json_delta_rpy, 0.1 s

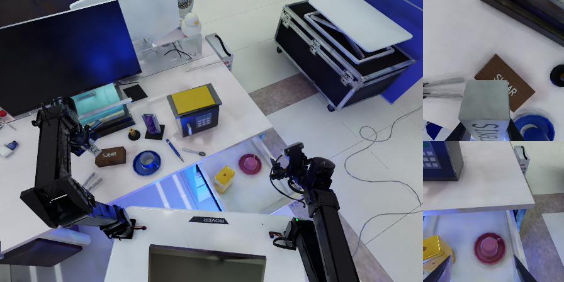R 261 -247 141, 78 39 -50, 44 -90 -1, 55. L 252 450 161, 16 18 -97, 84 -54 4, 30. Camera -105 -2 873, 50 1 -87, 6 -100 2

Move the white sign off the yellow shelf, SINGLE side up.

{"right": {"grip": 0.62}, "left": {"position": {"x": -0.3, "y": 25.9, "z": -6.2}, "rotation": {"roll": -4.1, "pitch": 3.1, "yaw": 0.8}, "grip": 0.20}}
